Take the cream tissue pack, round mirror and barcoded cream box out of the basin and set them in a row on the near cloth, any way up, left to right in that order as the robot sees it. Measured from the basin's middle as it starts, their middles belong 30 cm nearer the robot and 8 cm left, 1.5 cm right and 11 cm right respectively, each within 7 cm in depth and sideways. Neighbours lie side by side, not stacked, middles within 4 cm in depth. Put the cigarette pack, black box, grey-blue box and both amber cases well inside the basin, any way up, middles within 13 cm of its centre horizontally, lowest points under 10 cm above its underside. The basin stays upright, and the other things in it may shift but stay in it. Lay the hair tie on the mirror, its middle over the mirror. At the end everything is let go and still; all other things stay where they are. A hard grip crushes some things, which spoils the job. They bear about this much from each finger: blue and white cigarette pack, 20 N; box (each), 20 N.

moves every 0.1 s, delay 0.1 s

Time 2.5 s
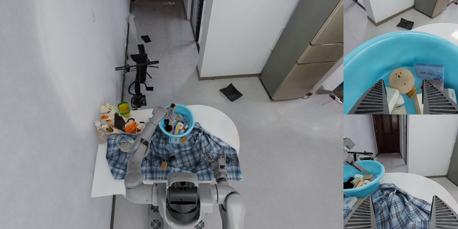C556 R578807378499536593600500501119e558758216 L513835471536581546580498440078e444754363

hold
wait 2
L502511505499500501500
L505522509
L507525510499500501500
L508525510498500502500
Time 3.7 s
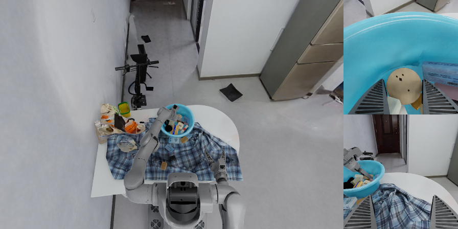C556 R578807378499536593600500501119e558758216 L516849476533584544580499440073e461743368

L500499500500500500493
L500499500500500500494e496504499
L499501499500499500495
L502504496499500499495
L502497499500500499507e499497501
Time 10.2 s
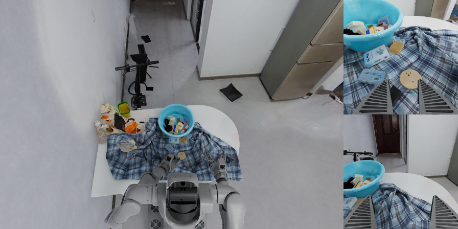C556 R578807378499536593600500501119e558758216 L505842376533566567590501456058e415787267

L454507456494483501500
L455512460492485502500
L466517473493490502500
L478519484495494501500
L489513493497498500500
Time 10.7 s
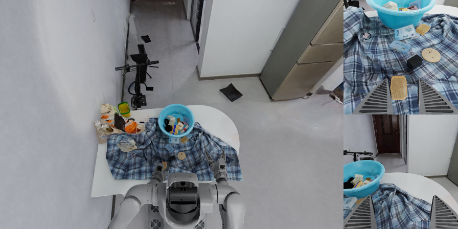C556 R578807378499536593600500501119e558758216 L485848361516573567597500477058e414776246

L497505496
L500501498
hold
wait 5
L501508505
L502517510
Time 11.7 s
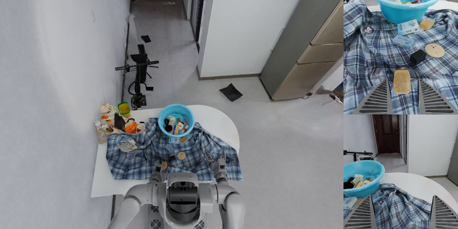C556 R578807378499536593600500501119e558758216 L485850361516574565597499477058e414776246

L502519515
L502518518
L501513515501499500495
L500508512501499500495
L500503507501500500493
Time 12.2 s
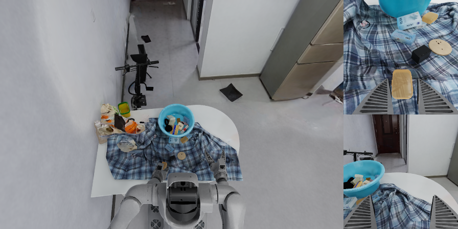C556 R578807378499536593600500501119e558758216 L486859366516574565597499477053e416780250

L500500505501500500493
L499499503501500500493
L499499503501500500493
L498499502500500501495
L498500501
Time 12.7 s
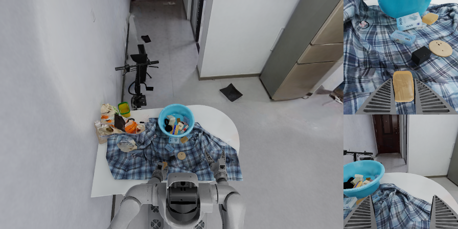C556 R578807378499536593600500501119e558758216 L486859367517574565597499477042e416781251

hold
hold
L500493501500500500495
L500487501500500500495
L501479501500500500495
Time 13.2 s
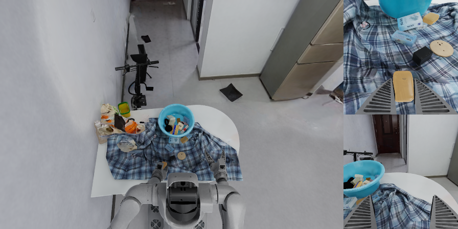C556 R578807378499536593600500501119e558758216 L486857367516574565597499477042e417781251

L501475500500500500506
L502483500
L502494500
hold
hold
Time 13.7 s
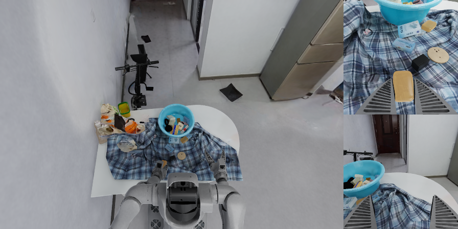C556 R578807378499536593600500501119e558758216 L486850367516574565597499477042e417782251

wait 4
L501491510503500499500
L502482519506500498500
L504473536511500496500
L504468548515500496500
L503467555515501496500
L505468556514501496500
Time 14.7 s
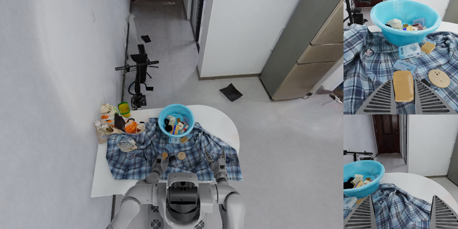C556 R578807378499536593600500501119e558758216 L489838384521560577597497476042e416784257

L504469560511501497500
L505470561508501497500
L505471563505501498500
L505473563503501498500
L505475566500501499500e525523568
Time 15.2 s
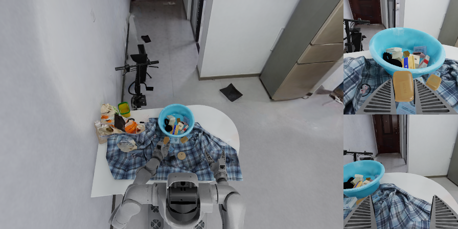C556 R578807378499536593600500501119e558758216 L491825413525550583596495474042e421793279

L505479567498501500500e527516577
L507485568495501501500
L506493568492500502500
L506510558489500503500
L506525547488501503500e509476568
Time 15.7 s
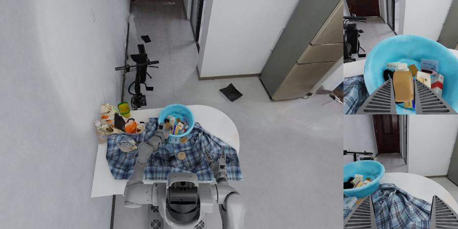C556 R578807378499536593600500501119e558758216 L494824444524561575596495473041e431796313

L503529528490501503500e497478544
L494526517494499503500
L496521508497499502500
L498517504
L498509502500499500514e488493503
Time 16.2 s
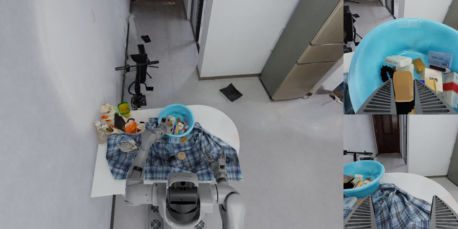C556 R578807378499536593600500501119e558758216 L496837451523570568596495473041e432790329

L497504501500500500514e486491504
L492501503500499501509
L496500502
hold
hold
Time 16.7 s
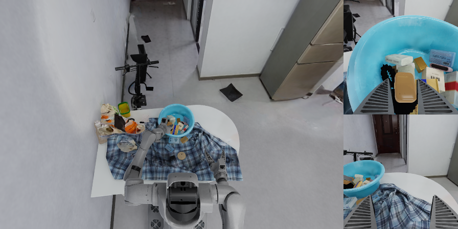C556 R578807378499536593600500501119e558759217 L495838451523570567596495473054e430788329

hold
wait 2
R492502510500499500460 L498489496
R484504520501499501460 L497477491
R474506533501497502472 L495471483505500499500
R468507542500495502500 L493471477510500497500e472503467
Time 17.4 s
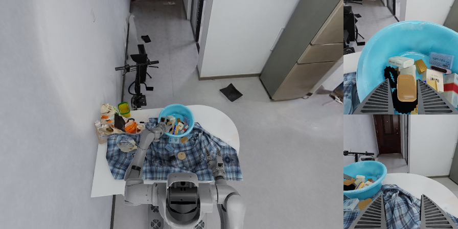C556 R572809384496535593600502503073e559768223 L493829449523568570596495474054e427789324

R464506549499494503500 L484479470512499497500e458499452
R463506552498493503500 L474484467513497499500
R463505553497492504500 L471489459513497499500
R462505553496491505500 L470493452512497499500
R459505553494490505500 L467499445511496499500
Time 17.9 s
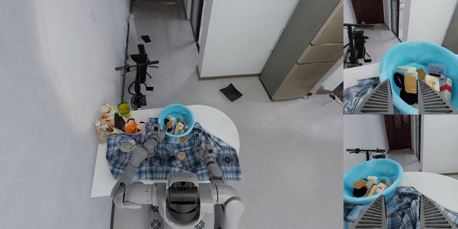C556 R553815408482541589598510516071e560793251 L480817433521548585597497478054e412786296

R459505553493489505500 L466503441510496499500
R460503553493489506500 L466509437506497500500
R462504552492490506500 L466512437502497500500
R464504549492491505500 L467513439498497501500
R466504547492491504500 L468514441494497501500
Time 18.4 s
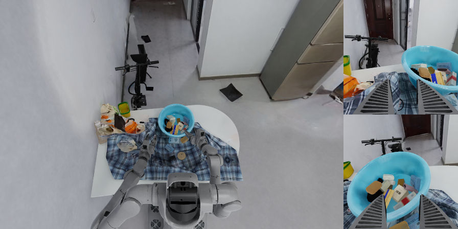C556 R533821432462551577593523530071e559803292 L460816407514537592599501485054e403771259

R464506546491491503500 L476512452494498500500
R463506545491492503500 L483510462494499500500e506471464
R464506544492493503500 L492506479496500500500
R465508542492493502500 L499504491
R467508539493494501500 L501501497
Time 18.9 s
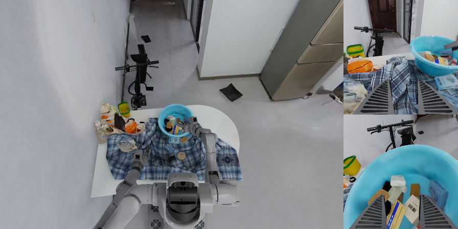C556 R517829453451562561587532537071e557795324 L451819393512543589599500487054e403758243

R469507538494495500500 L502500498
R474508531496496500500e498473537 L502500499
R479508526498498500500e499478527
R494506516
R499499507
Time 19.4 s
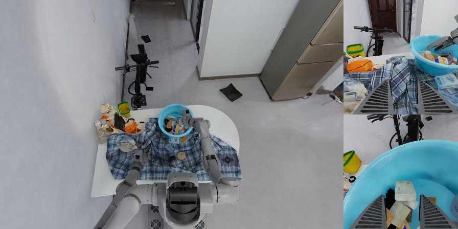C556 R506835466448566554585535539071e555784341 L451819393512543589599500487054e403758243

R499497503
R499498502
R499499501
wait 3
R495507508501499499500
R489515515
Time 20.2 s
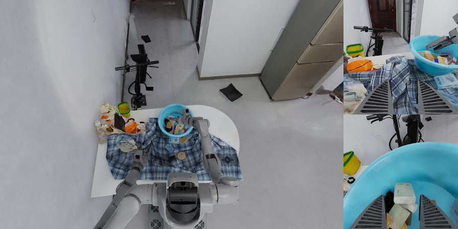C556 R504835467448566554585534540071e555783342 L452819393512543589599500487054e403758243

R488520517501500499500
R486520516
R489516512501499500495
R492510509501499500495
R496504505500500500493
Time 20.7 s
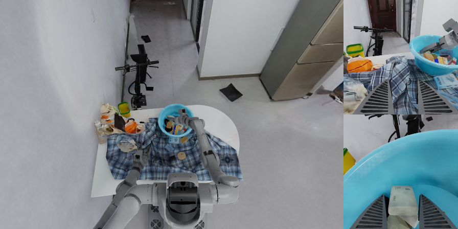C556 R500845474448566555585533541065e552779346 L452819393512543589599500487054e403758243

R497500501500500500493
R499499501500500500493
R501500500500500500493
R501500500500500500495
hold
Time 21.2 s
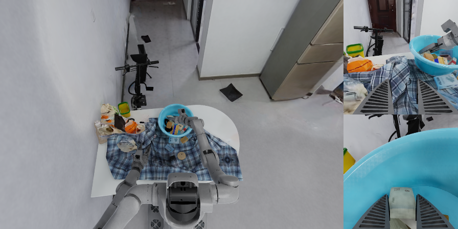C556 R499844474448565555585533541056e552777347 L452819393512543589599500487054e403758243

hold
hold
R501497500500500500507
R501493499
R502486499
R503481498
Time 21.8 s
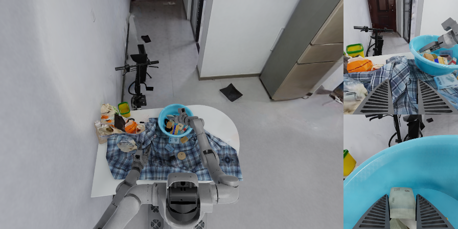C556 R499841474448565555585533541056e552777347 L452819393512543589599500487054e403758243

R504478499
R503478500
R503487500
R501495500
hold
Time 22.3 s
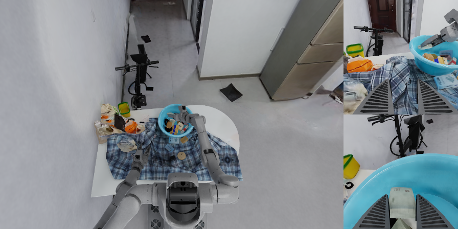C556 R500834474448565555585533541056e552778346 L452819393512543589599500487054e403758243

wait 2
R501489494501500500500
R501478489502501500500
R498477476504502501500
R492479465505502501500
R489486457505502501500
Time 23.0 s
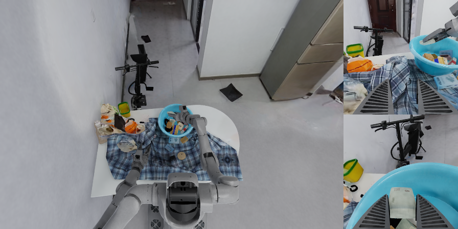C556 R500823467449561561586531541056e551784338 L452819393512543589599500487054e403758243

R489491454506502500500
R487495449507503499500e494531441
R487497445508504499500e496529434
R487501440509505499500
R488503438509506498500
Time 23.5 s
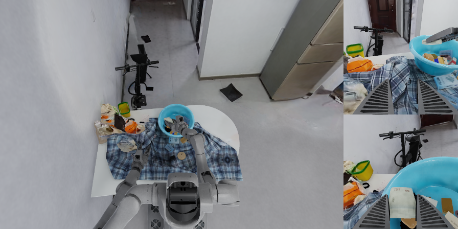C556 R493817443454552572589523540056e548797308 L452819393512543589599500487054e403758243

R488507436509506497500
R489510437509507497500
R490516438508507496500
R490520440507506496500e522492429
R490526441506506496500
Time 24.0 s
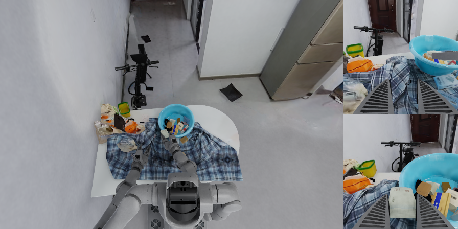C556 R486820413466541585594511532056e552799270 L452819393512543589599500487054e403758243

R490532442505506495500
R489542447504505496500
R490548453503504496500
R492551464501503496500
R494550475500503497500
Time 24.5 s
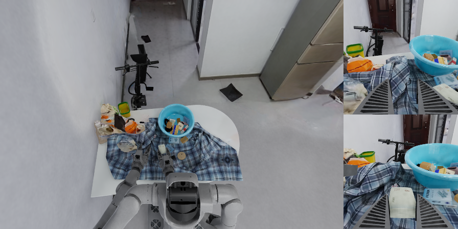C556 R482841389477538590597501524055e558794251 L452819393512543589599500487054e403758243

R496540486
R496531493500501499500
R498520499
R499514501
R499506502501500501516
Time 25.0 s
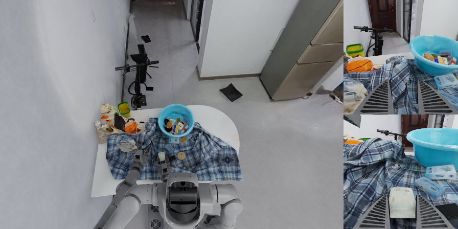C556 R481857385480539590597499523055e556794252 L452819393512543589599500487054e403758243

R500500502501500501516
R500498502501501501510
Re496498498
R499498501
R498498499
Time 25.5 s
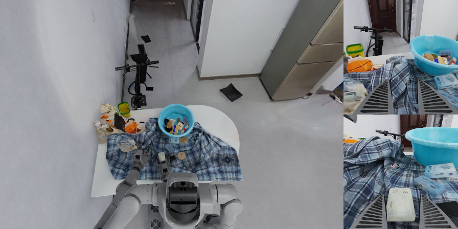C556 R481857386480538590598499522070e556795252 L452819393512543589599500487054e403758243

R498499499
R498499499
hold
hold
hold
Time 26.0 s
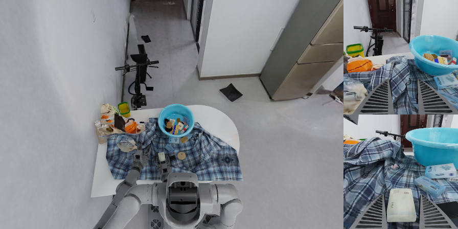C556 R481857385480538590598499522070e557794251 L452819393512543589599500487054e403758243

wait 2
R502489494
R504479487
R516479491497497498511
R529481500496496497511
R541485513493493497506
R545489520490491496500
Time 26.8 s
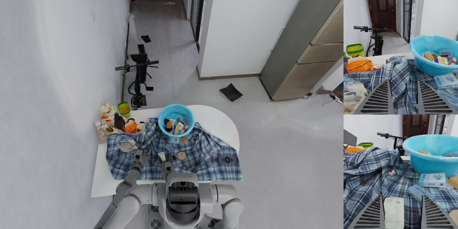C556 R491846386475542587596499527079e564794250 L452819393512543589599500487054e403758243

R549489527488488494500
R550490531486486494500
R552490536485485494500
R550491539485485494500
R547493541488487494500
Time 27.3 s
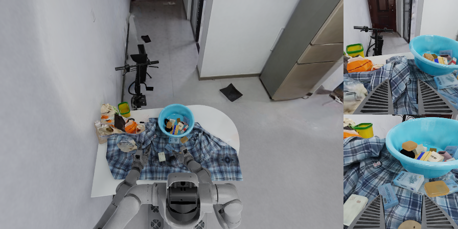C556 R516843401461565565587502549079e577801271 L452819393512543589599500487054e403758243

R547495544490489494500
R537502538493493495500
R537506538496497494500e542483555
R523503524499499496500
R510498511
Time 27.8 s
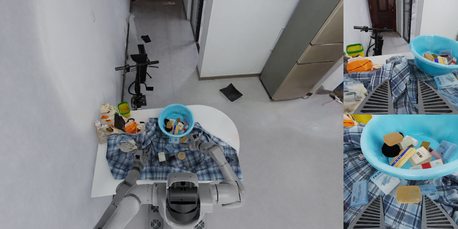C556 R531845417459575552581503559079e593801303 L452819393512543589599500487054e403758243

R502499502
hold
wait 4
R497507505
R493516510
R494518514
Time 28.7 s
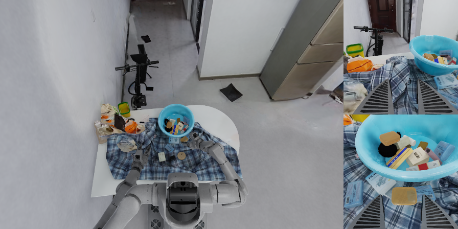C556 R530848418459575552580503559079e595799305 L452819393512543589599500487054e403758243

R494518514e504496510
R494513511500499500495e506496510
R501508511500500499495
R500503507501500500493
R499500503501500500493
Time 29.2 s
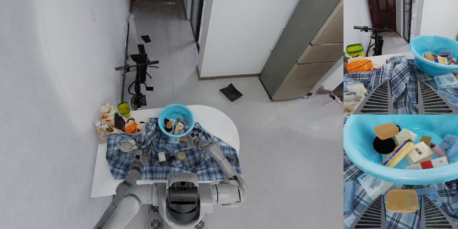C556 R527854423459575552580503560072e596799308 L452819393512543589599500487054e403758243

R500500500500500500493
R501501499500500500493
R501501499500500500495
hold
hold
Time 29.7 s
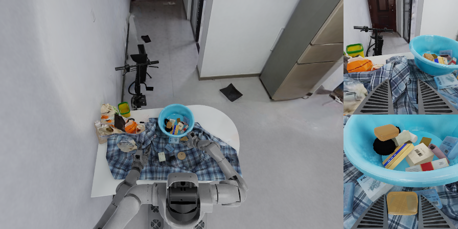C556 R527854423458575552580503560064e596799308 L452819393512543589599500487054e403758243

hold
R503495496500500500495
R504489493500500500506
R505485486
R508483484e512496497
R505491489e511496499
R506499497
